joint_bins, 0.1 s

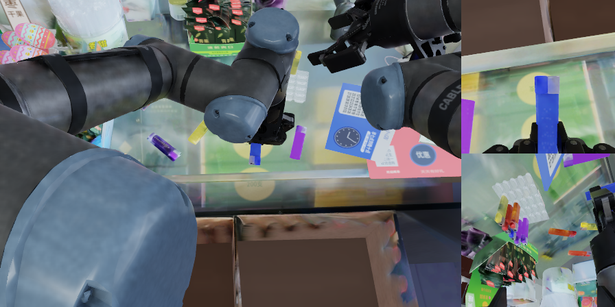R joints -78 -96 -121 -19 122 142, 556 -186 227, 36 61 -71, -86 51 0, 88. L joints -116 -121 -100 -49 90 161, 491 -87 15, 0 0 -100, 14 99 1, 21. Camera 75 -6 751, 46 -3 -89, -4 -100 1

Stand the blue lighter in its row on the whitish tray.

129 128 128 129 128 129 136 134 133 132 117 119 119 0
